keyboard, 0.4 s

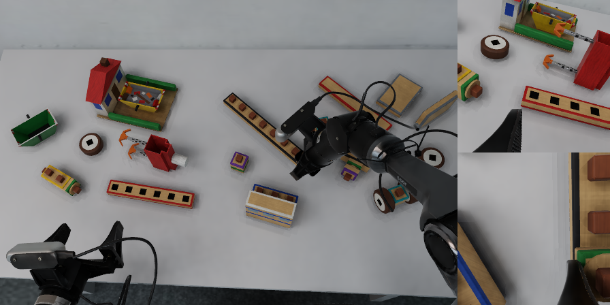R 122 799 345, -18 96 19, 73 0 69, 30. L -285 703 176, 12 39 91, 98 -20 -4, 100. Camera 849, -5 91 41, 100 6 0

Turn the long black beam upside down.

R> a32 r29 s10 k1 e8 j8 x30 L> d13 r22 s2 i2 e7 j5
